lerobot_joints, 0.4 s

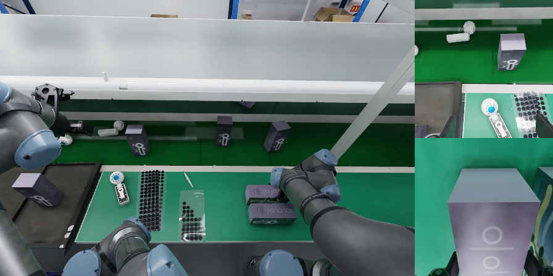R joints -100 -85 -136 -53 114 78, 328 -390 72, 0 42 -91, -100 0 0, 73. L joints -44 -53 -109 -85 71 41, 372 372 426, 49 3 -87, 3 -100 -2, 87. Camera -96 -56 932, 67 -3 -75, -1 -100 2
{"right_j1.pos": -100.5, "right_j2.pos": -85.5, "right_j3.pos": -136.3, "right_j4.pos": -53.0, "right_j5.pos": 114.4, "right_j6.pos": 78.2, "right_grip.pos": 84, "left_j1.pos": -43.9, "left_j2.pos": -53.0, "left_j3.pos": -109.2, "left_j4.pos": -85.4, "left_j5.pos": 71.1, "left_j6.pos": 40.5, "left_grip.pos": 99}

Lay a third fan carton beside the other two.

{"right_j1.pos": -104.5, "right_j2.pos": -81.5, "right_j3.pos": -129.0, "right_j4.pos": -66.0, "right_j5.pos": 114.1, "right_j6.pos": 73.9, "right_grip.pos": 100, "left_j1.pos": -43.9, "left_j2.pos": -53.0, "left_j3.pos": -109.2, "left_j4.pos": -85.4, "left_j5.pos": 71.1, "left_j6.pos": 40.5, "left_grip.pos": 99}
